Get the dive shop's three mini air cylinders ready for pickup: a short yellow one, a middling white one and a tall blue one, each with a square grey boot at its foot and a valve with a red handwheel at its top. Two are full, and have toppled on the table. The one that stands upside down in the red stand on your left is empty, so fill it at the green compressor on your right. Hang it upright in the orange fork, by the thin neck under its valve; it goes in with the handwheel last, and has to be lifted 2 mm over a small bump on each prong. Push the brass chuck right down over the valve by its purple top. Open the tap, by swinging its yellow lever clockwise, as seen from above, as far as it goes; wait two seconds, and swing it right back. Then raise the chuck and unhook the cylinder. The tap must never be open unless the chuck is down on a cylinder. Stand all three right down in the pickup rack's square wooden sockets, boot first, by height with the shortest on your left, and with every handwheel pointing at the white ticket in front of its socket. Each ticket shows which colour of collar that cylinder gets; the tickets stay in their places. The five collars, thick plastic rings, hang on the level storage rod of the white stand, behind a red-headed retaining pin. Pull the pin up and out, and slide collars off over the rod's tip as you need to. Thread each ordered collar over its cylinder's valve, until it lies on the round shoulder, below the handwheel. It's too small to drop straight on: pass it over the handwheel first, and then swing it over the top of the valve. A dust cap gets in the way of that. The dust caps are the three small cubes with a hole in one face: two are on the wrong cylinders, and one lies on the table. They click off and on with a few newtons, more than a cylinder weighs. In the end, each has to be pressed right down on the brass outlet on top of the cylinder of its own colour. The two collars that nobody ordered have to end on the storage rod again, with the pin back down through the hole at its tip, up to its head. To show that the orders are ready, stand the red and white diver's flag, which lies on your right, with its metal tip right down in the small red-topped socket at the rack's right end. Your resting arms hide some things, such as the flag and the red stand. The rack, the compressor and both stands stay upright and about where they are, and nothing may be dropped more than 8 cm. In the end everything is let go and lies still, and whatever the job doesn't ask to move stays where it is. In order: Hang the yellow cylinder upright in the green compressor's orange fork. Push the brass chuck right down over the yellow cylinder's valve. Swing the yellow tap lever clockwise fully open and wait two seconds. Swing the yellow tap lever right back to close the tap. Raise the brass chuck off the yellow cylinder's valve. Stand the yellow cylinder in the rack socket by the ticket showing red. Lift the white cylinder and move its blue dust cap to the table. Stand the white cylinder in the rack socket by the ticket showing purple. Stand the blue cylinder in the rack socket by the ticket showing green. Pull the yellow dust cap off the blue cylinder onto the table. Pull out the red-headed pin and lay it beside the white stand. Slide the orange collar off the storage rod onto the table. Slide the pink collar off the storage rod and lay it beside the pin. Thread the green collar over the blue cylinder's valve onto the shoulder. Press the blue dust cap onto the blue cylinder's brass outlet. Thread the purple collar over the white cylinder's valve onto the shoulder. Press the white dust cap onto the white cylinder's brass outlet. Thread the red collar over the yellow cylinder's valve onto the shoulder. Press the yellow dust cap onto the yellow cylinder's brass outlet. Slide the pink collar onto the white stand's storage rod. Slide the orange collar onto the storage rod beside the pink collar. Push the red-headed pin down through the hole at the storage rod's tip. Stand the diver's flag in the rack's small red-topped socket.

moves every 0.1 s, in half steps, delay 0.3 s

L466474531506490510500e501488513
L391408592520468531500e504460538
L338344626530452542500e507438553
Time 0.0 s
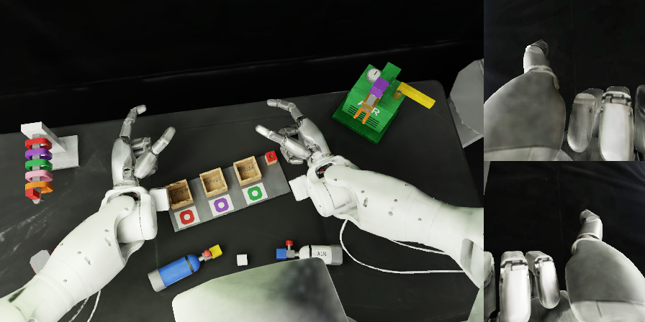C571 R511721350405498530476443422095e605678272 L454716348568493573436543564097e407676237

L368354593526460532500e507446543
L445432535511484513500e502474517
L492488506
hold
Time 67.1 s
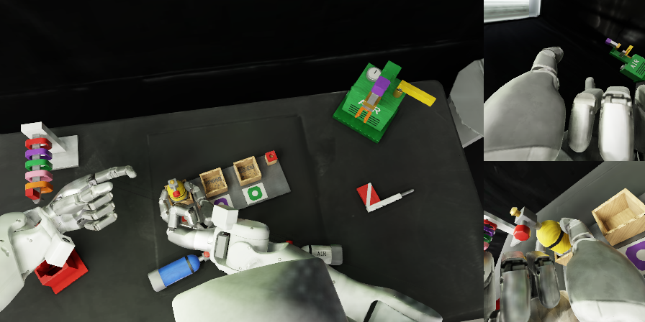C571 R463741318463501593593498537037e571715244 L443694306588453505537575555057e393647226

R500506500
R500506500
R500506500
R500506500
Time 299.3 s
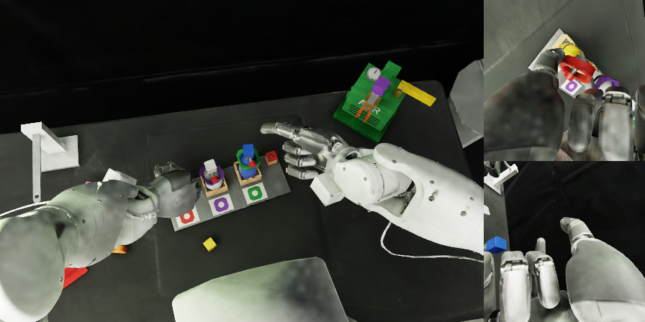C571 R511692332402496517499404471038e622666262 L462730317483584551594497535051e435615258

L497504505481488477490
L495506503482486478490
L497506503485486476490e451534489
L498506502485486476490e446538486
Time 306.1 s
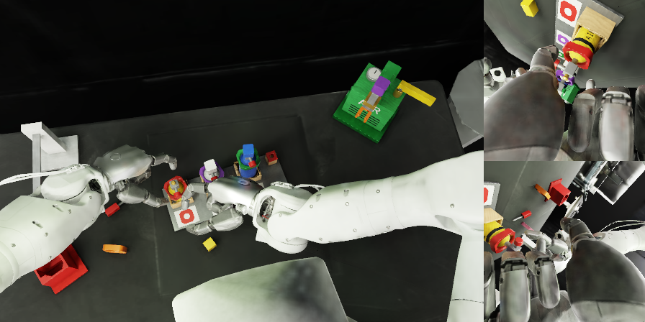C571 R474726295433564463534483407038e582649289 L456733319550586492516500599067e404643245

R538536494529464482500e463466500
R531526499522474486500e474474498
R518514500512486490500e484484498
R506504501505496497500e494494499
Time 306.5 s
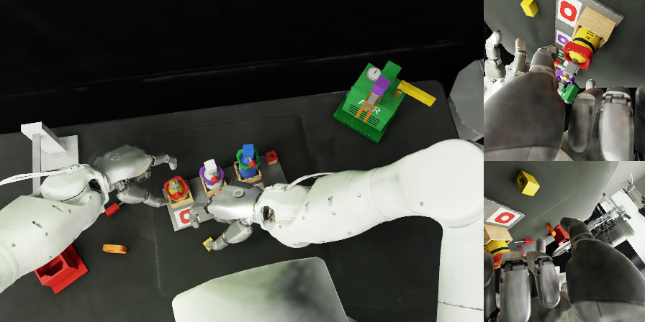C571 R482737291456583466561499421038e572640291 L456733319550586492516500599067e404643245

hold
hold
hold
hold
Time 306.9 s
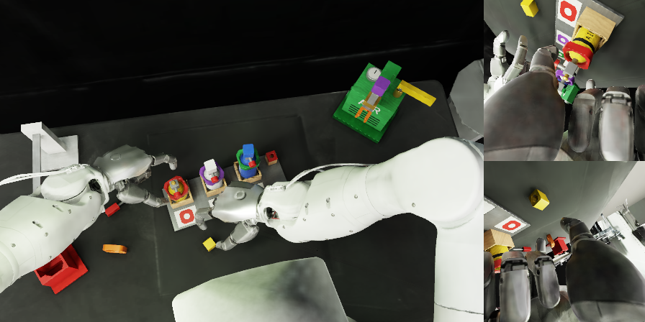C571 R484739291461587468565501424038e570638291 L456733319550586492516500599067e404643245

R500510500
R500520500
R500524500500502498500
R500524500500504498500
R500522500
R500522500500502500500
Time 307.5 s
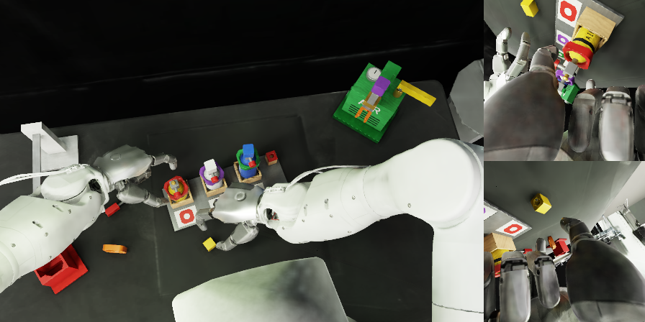C571 R484742291462587468565501424038e569640291 L456733319550586492516500599067e404643245

R500524498
R500524498500502500500
R497522497
R493520494
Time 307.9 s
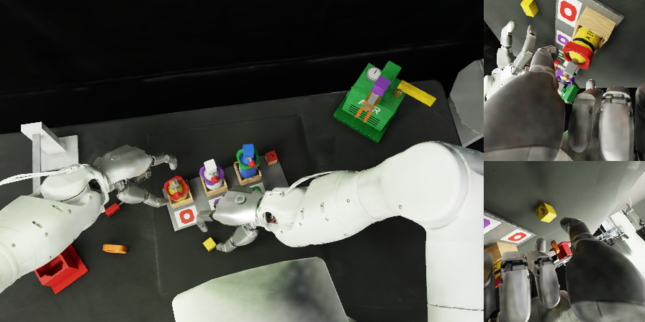C571 R484748291461587469563500422038e567644291 L456733319550586492516500599067e404643245

R491520494
R489520493
R489520493
R491520494e502526498
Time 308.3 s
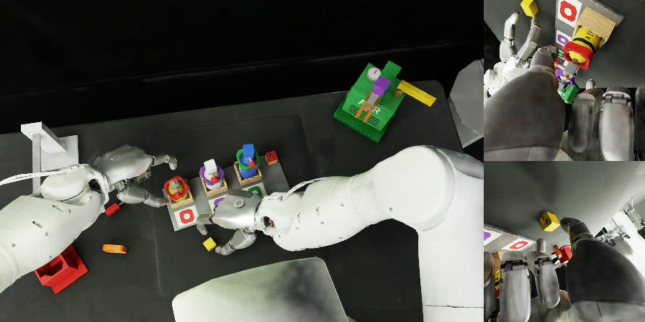C571 R483751290461587469563500422038e565648291 L456733319550586492516500599067e404643245

R495512495e508520500
R498508498
R497508497
R497506497500500500461
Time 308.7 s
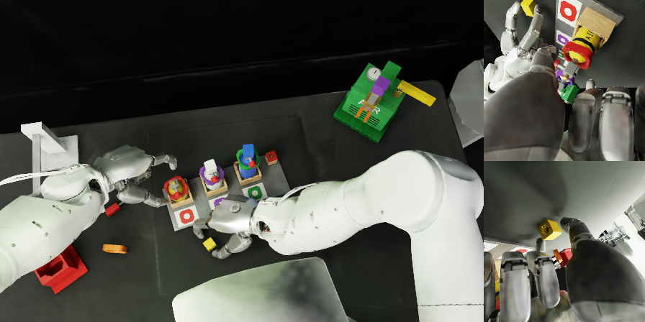C571 R481755289461587469563500422038e564652291 L456733319550586492516500599067e404643245

R498502500500500500461
R500500502500502500484
R500500502500500500484
R500500500500500500484
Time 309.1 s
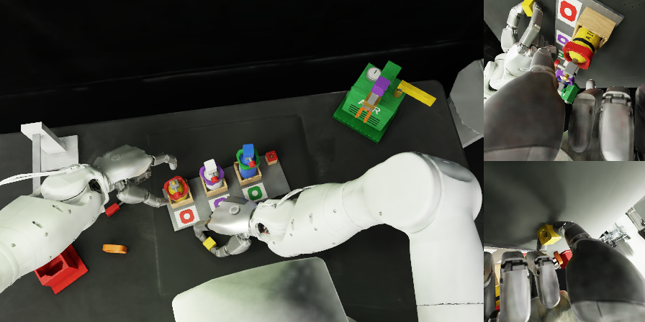C571 R481756289461587469563500422018e564653291 L456733319550586492516500599067e404643245

R500490500
R500482500
R500478502
R500480500
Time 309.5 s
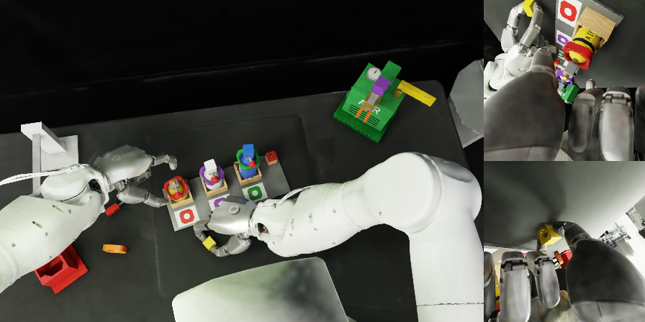C571 R481756288461587469562500422018e564652291 L456733319550586492516500599067e404643245

R500480500
R500478500e514488501
R500478502e515488499
R500480502
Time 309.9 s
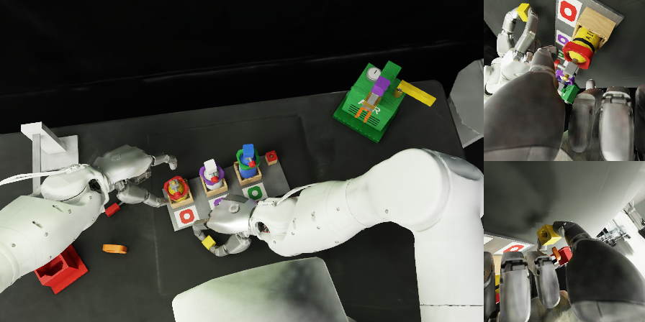C571 R481750288461587469562500422018e566649291 L456733319550586492516500599067e404643245

R500488502
hold
hold
hold
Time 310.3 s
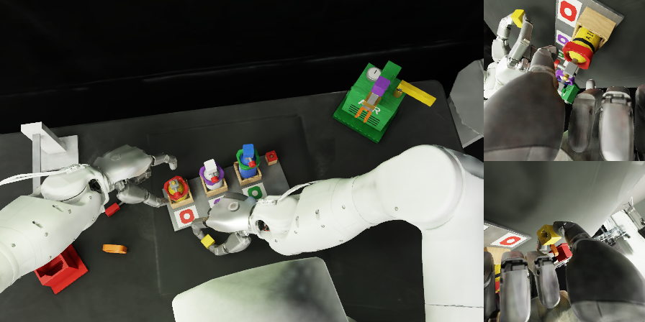C571 R480747289461587470562500422018e567647291 L456733319550586492516500599067e404643245

R503498497494502501490e508504500
R509496486481510504490e529514498
R518488475461520510490e556526496
R523474472445526516490e580534489
R526458475437532523490e595540480
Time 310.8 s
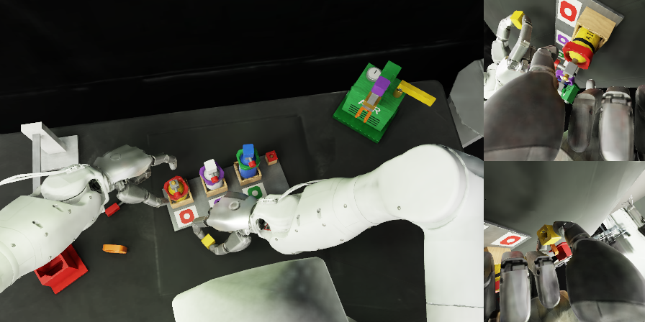C571 R481747287459584465560496420018e572648291 L456733319550586492516500599067e404643245

R530442484434536528490e606540468
R534426502432538536490e608538457
R541418519437540541490e602532449
R548418533448538540490e592522445
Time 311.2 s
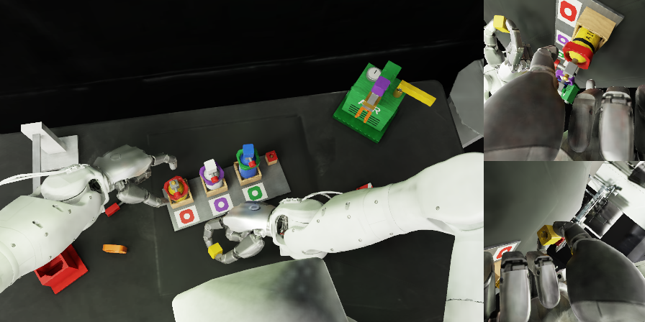C571 R486738282437554445544466417018e589655286 L456733319550586492516500599067e404643245

R550426540459534536490e575514447
R547442537471528528490e557508455
R532466524484516517490e533504473
R512488509494506507490e510502490
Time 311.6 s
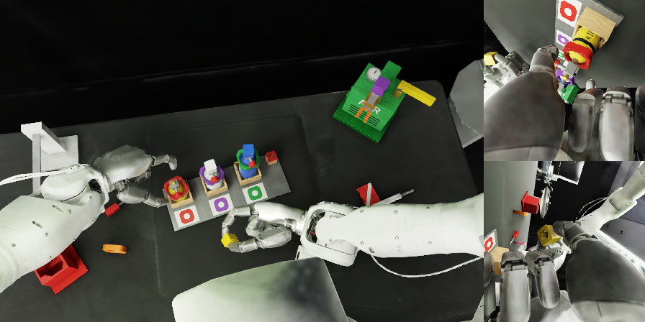C571 R495720288412509453535445424018e607661277 L456733319550586492516500599067e404643245

hold
hold
hold
hold
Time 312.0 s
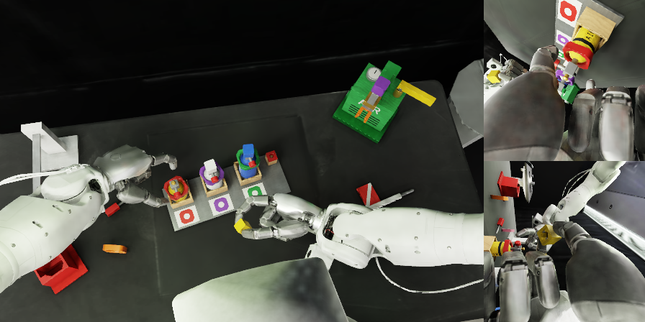C571 R499716291409499459534442426018e613661273 L456733319550586492516500599067e404643244

L511490496504504501500e498496498
L537464482514518501500e492482488
L563434465527532500500e485470476
L576418456533538499500e482466469
L570420454533534499500e484470470
L546444467523522499500e489480477
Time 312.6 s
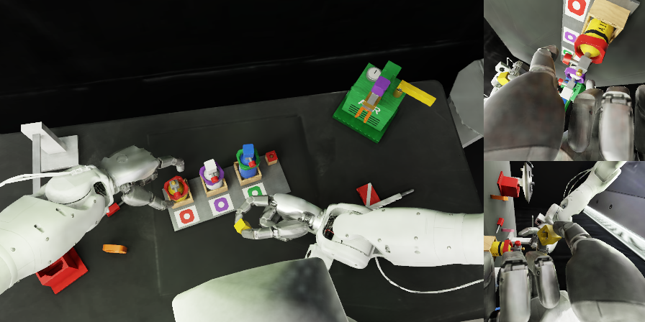C571 R499716291409499459534442426018e613661273 L466724313549587495533487594067e403639242

L517478489508508500500e496492491
L502496498
hold
hold
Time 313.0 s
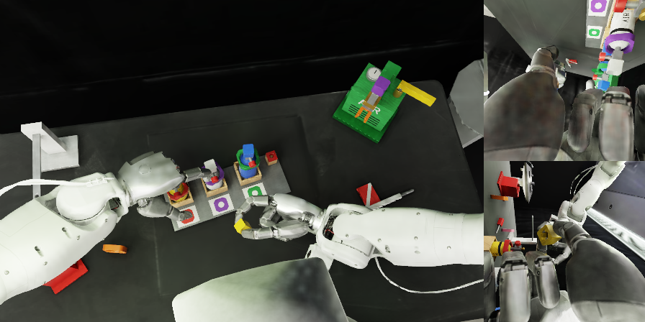C571 R499716291409499459534442426018e613661273 L474715307548587500545475586067e401636238

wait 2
L526490483506510499500e502496500
L583470443519534498500e505490505
L617454409530550496500e510484510
L592460420523540497500e508486508
L538482466511518498500e503494503
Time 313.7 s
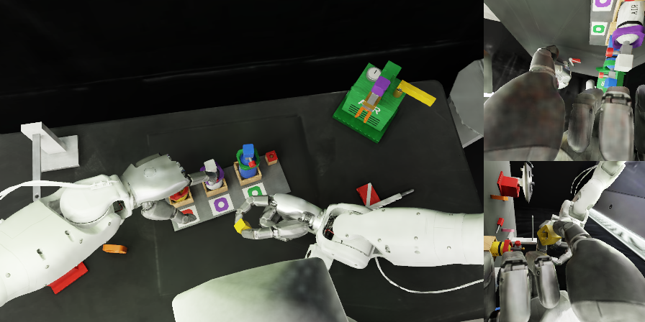C571 R499716291409499459534442426018e613661273 L482712302549587500554470578067e401635238

L507496495
hold
hold
hold
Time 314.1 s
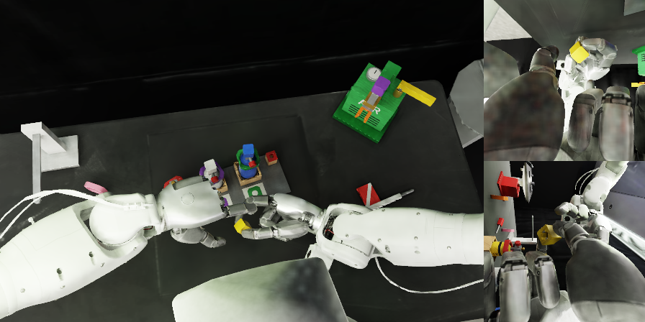C571 R499716291409499459534442426018e613661273 L494707292550587501566461564067e402633239

L506506499500500500488
L508512500500500500488
L508514500500500500494
L504508499
L504508499500500500489
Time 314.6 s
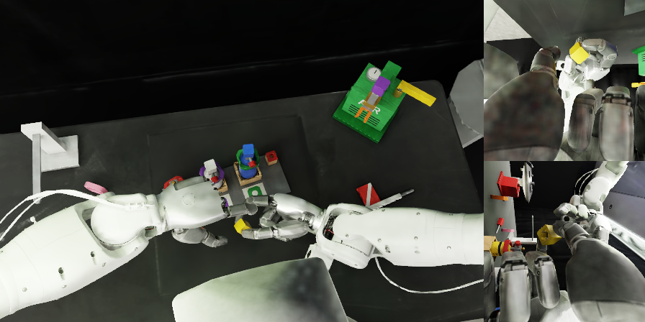C571 R499716291409499459534442426018e613661273 L495708292550587500567461564057e402633240

L506510501500498500489
L506510501
L506508499
L504506499
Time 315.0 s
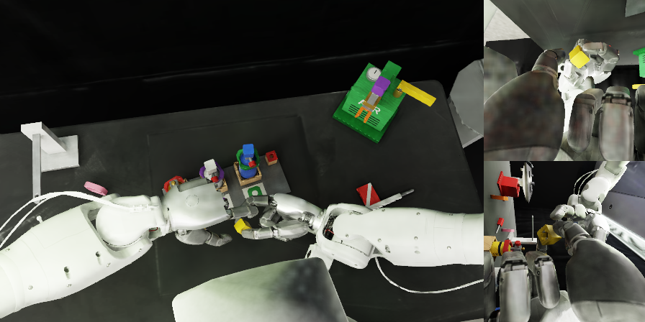C571 R499716291409499459534442426018e613661273 L496710292550587501566461564045e403634242

L504506501
L504506501
L504506501
L504506501
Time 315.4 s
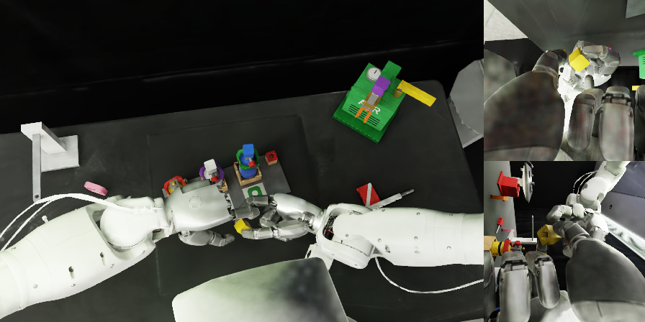C571 R499716291409499459534442426018e613661273 L497712292550587501566461564045e404635243

L504506501
L502506500
L502506498
L502504498
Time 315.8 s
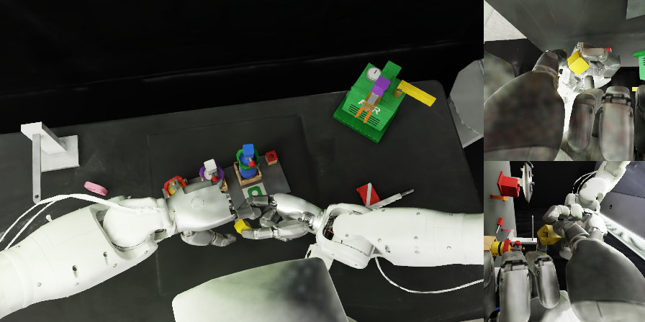C571 R499716291409499459534442426018e613661273 L498713292550587501566461564045e405636244

L504504501
L504506501
L504506501
L504506501
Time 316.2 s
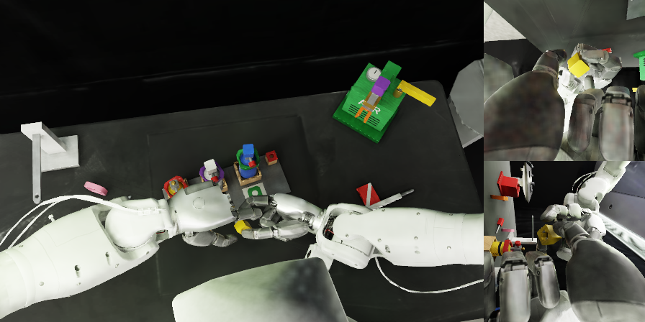C571 R499716291409499459534442426018e613661273 L498714292550587501566461564045e405636245

hold
L500500500500500500460
L500500500500500500460
L500500500500500500484
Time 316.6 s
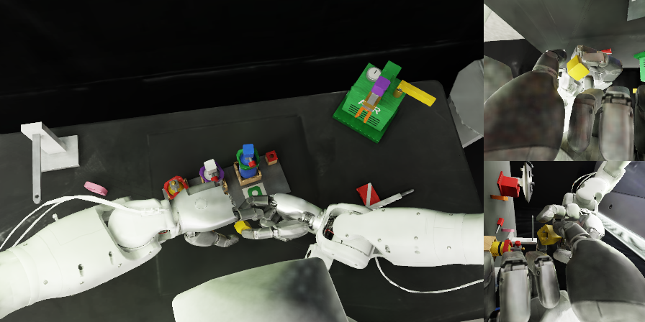C571 R499716291409499459534442426018e613661273 L499715292550587501566461564045e406637245

L500500500500500500483
L500500500500500500483
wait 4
R500500500500500500524
R500500500500500500524
R500500500500500500520
hold
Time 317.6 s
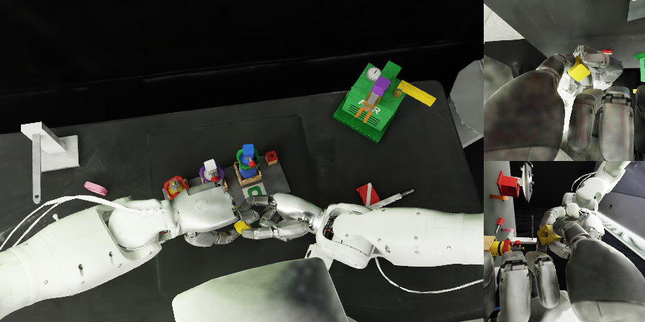C571 R499716291409499459534442426019e613661273 L499715292550587501566462564020e406637245

hold
hold
hold
R510504502
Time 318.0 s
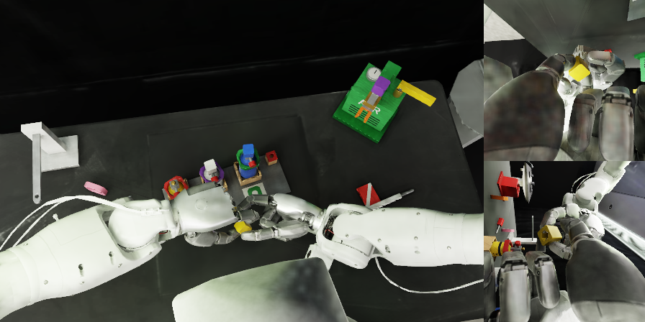C571 R499716290409499459534442426038e613661272 L499715292550587501566462564020e406637245

R518508502
R522510503
R522510503
R514506501e515514481
R512506501e515516479
R516510502
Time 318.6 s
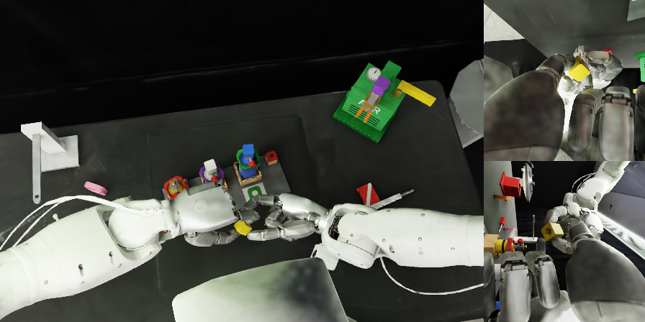C571 R503718291409499459534442426038e615662271 L499715292550587501566461564020e406637245

R516508504
R514502503
R514500501
R514500501e514508483
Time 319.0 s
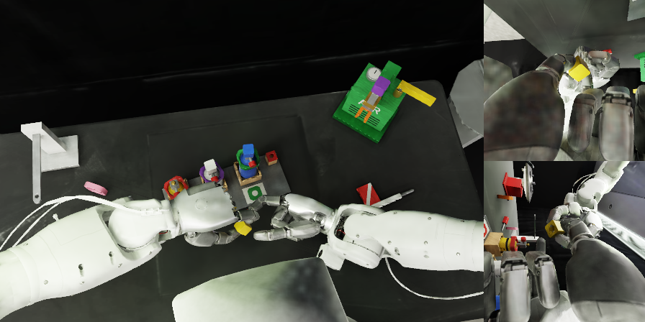C571 R506719291409499459534442426038e617664268 L499715292550587501566461564020e406637245

R510498500e512510482
R514494501
R516484502
R518482504
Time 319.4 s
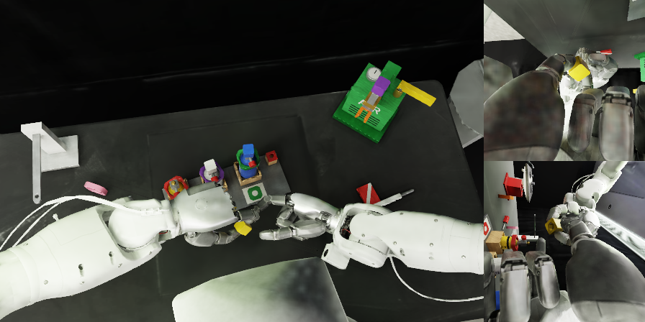C571 R509719291409499459534442426038e620663265 L499715292550587501566461564020e406637245

R518482504
R510490500
hold
hold
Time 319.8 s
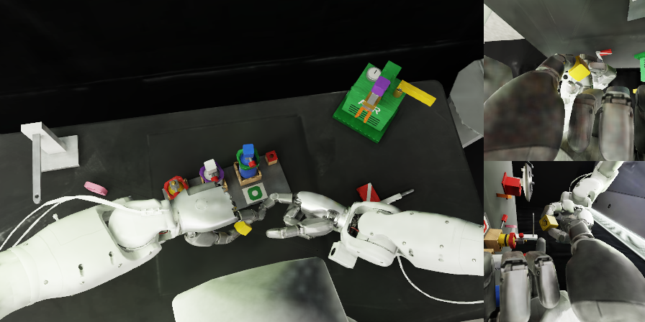C571 R512716292409499459534442426038e622662263 L499715292550587501566461564020e406637245

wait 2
L485508511506506510490e507490506
L443528543521518533490e523466515
L391538582535530561490e539442525
L353524608540534577490e550430524
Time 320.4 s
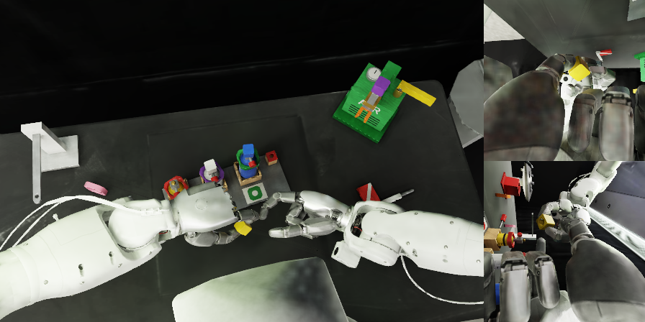C571 R513715292409499459534442426038e623661262 L497716293547588502568462563020e408634246

L349498607537530574490e549432517
L393484574524518550490e535454508
L456488531510508521490e514482503
L491498504
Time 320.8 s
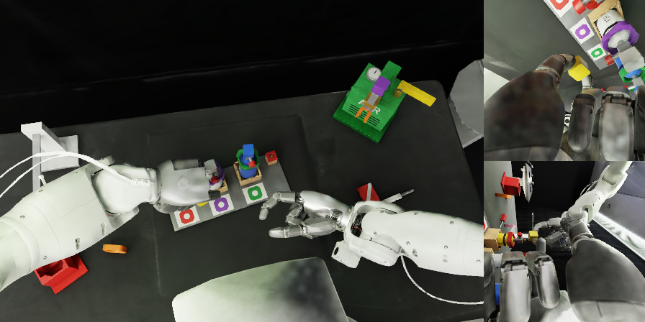C571 R513715292409499459534442426038e623661262 L469721313502598522592490537020e414624250

hold
hold
hold
hold
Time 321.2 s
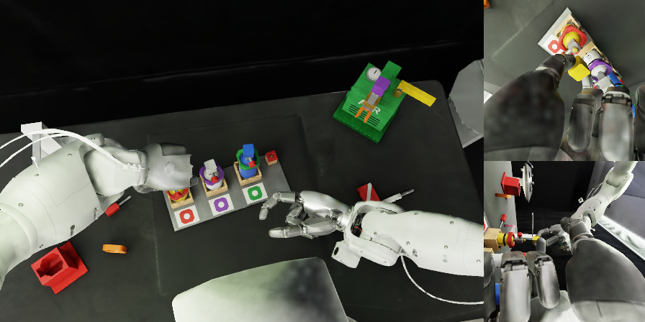C571 R513715292409499459534442426038e623661262 L464719317493596526594497533020e417620251

L497506503
L493512505
L491512504
L495508503
L498508502e512496509
L498510502e516494510
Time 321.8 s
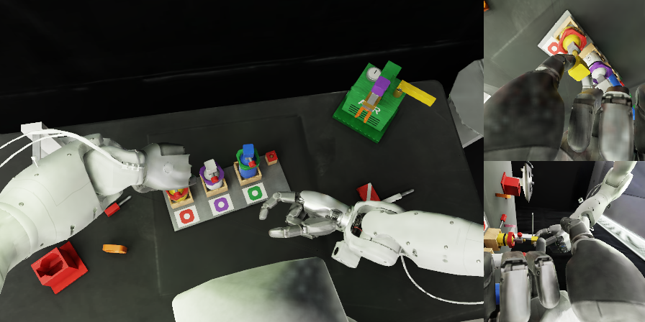C571 R513715292409499459534442426038e623661262 L462721318494596526594497534020e418621251

L498510502
L498510502
L498508502
L500508500
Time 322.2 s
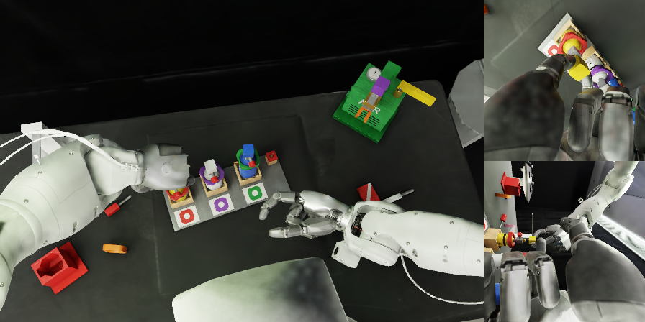C571 R513715292409499459534442426038e623661262 L462723318494596526594497533020e419621253

L500508500
L500508500e513496507
L500508500e515494507
L502506500
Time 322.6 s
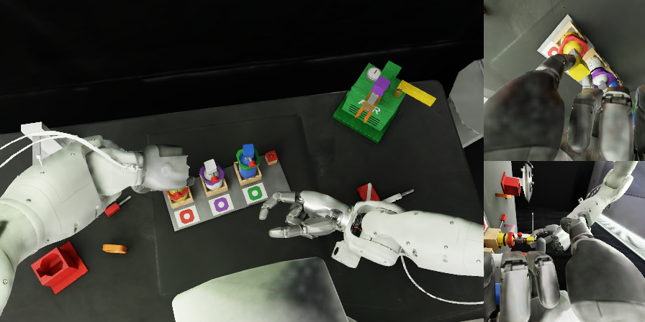C571 R513715292409499459534442426038e623661262 L462724318494596526594497533020e420622253

L502506500
L500504500
L500504500
L500506500
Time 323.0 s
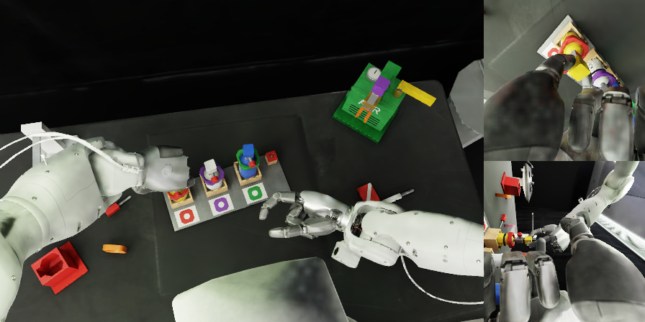C571 R513715292409499459534442426038e623661262 L462726318494596526594497533020e421622254

L500508500
L500508500e513498507
L500508500e515496507
L500506500
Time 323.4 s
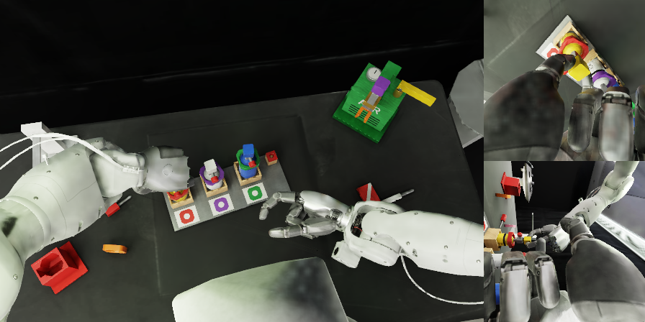C571 R513715292409499459534442426038e623661262 L462727318494596526594497533020e422622255

hold
hold
hold
hold
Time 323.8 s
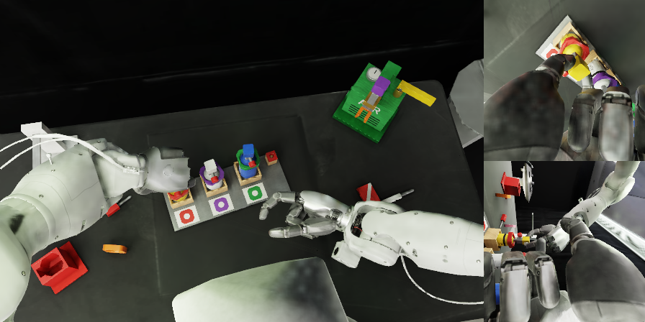C571 R513715292409499459534442426038e623661262 L462727319494596526594497533020e423622256

L498502498500500500525
L498502498500500500525
L498502498500500500519
L500500500
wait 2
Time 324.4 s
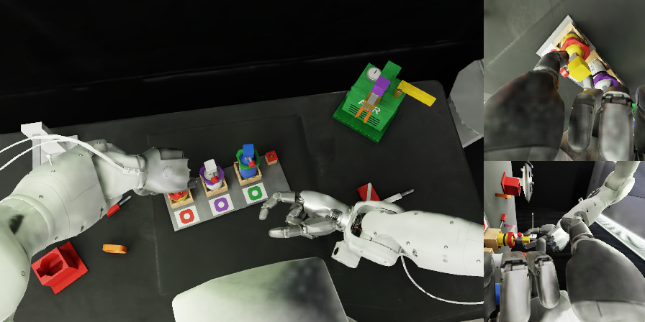C571 R513715292409499459534442426038e623661262 L462728318494596526594497533039e423622256

hold
L500492498
L501482496
L501476494
L501476494
L501478496500498500500
